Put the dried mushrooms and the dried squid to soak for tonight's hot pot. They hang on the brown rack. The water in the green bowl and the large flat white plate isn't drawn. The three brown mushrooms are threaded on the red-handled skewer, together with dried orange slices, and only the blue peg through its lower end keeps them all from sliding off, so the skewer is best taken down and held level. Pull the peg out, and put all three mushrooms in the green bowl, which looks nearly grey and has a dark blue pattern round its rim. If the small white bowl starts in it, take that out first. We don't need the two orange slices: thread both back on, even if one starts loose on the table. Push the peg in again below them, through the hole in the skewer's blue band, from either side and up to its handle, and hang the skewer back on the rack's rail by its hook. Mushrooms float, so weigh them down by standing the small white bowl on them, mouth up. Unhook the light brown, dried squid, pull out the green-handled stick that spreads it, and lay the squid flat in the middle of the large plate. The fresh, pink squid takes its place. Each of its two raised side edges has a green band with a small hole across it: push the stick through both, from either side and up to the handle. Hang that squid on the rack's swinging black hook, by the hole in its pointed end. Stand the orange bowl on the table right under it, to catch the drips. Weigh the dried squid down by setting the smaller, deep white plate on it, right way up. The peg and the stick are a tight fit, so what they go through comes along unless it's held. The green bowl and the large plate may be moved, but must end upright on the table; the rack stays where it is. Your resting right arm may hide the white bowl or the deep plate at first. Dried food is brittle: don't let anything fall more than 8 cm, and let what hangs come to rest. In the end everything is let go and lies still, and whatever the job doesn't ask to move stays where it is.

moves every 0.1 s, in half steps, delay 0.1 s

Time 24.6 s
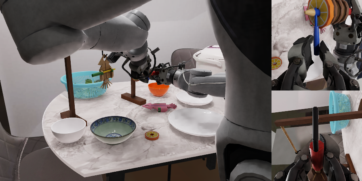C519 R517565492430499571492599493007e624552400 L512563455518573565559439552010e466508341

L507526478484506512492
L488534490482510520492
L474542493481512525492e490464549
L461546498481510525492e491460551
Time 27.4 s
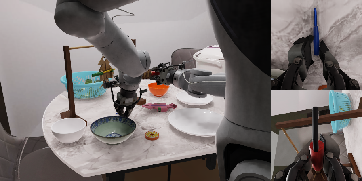C519 R517565493430499571487598488007e624552401 L490605453483595526585501552010e474500375

R502502500483500516493 L504500499
R502500500483500516493 Le502488510
R502500500485500516493 Le503486512
R502500500485502516493
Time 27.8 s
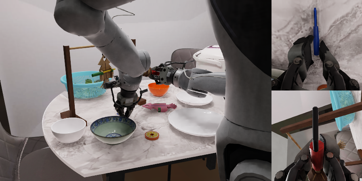C519 R517565493430500571476594476007e622552399 L491605453483595526585501552010e474499376

R502500500483502516493
R502502498483500516493e503500503
R502500500485500516493e508502507
R500500500487500515493
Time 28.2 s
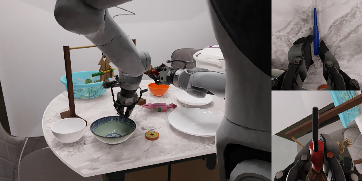C519 R518566492430500572465587466007e622551398 L491605453483595526585501552010e474499376

R500498500485500517493
R500500500483500518493 Le503486512
R500500500483500516493 Le503486512
R502502500485500516493e505500503
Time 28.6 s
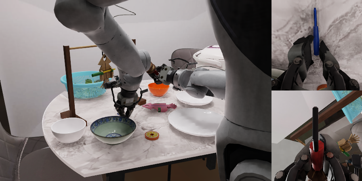C519 R517565492430499571455578456007e621551398 L491605453483595526585501552010e474498377

R502500500485500516493e508502507
R500502500485500514493
R500500500491500508493
hold
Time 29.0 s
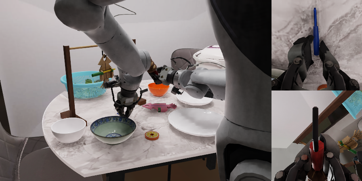C519 R518566492430500572447568449007e622551398 L491605453483595526585501552010e474497377

hold
hold
hold
hold
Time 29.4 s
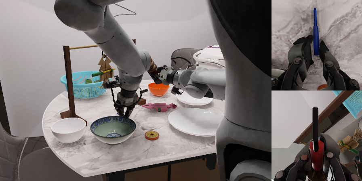C519 R518566493430500572447567448007e621551398 L491605453483595526585501552010e475497378

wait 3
L500504500
L500508500
L500510500
L502512498
L502512498
L501512496
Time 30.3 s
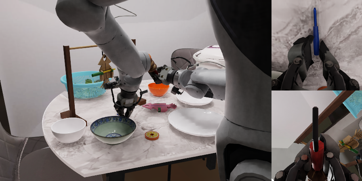C519 R518566493430500572447567448007e621551398 L491606453483595526585501552010e475497378

L500508498
L500500500
L500500500
hold
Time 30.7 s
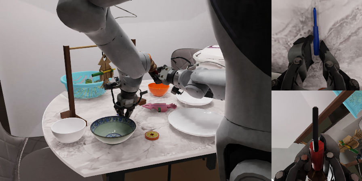C519 R518566493430500572447567448007e621551398 L491606454483595526585501552010e475498378

hold
hold
L500500498500500500520
L500500498500500500520
L500500500500500500516
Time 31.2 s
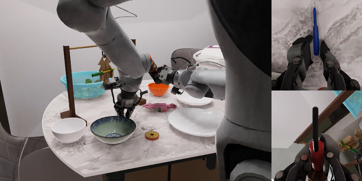C519 R518566493430500572447567448007e621551398 L491606454483595526585501552012e475498378

hold
hold
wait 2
L503482493
L506462489
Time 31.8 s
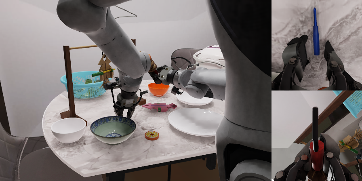C519 R518566493430500572447567448007e621551398 L491606453483595526585501552028e475497378

L506458499508508498540
L506466507516516499540
L504466507520522500528
L506462507522528497509
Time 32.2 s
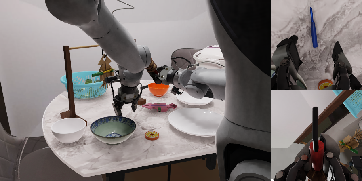C519 R518566493430500572447567448007e621551398 L493599454486593534589497545063e471493374

L504458509524530497500
L504458507524528499500
L506458507524528499500
L506456507524528497500
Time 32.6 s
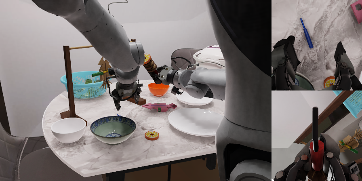C519 R518566493430500572447567448007e621551398 L495590456498585552597489523068e466488366

L504456507524526497500
L506456509524528499500
L508456509524528499500
L506456509524528499500
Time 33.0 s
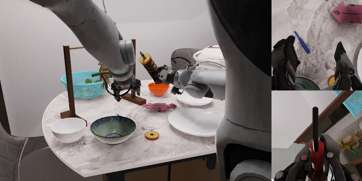C519 R518566493430500572447567448007e621551398 L497581458512574566599484500068e463484359

L506456509524528499500
L504454509524526497500e492502471
L504454509524526497500e494504473
L506452511526526496500
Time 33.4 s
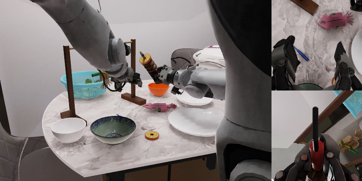C519 R518566493430500572447567448007e621551398 L499571460528561574596485476068e461483355

L508452510524528499500
L506452511524528499500
L505448515526526498500
L505448515524526497500
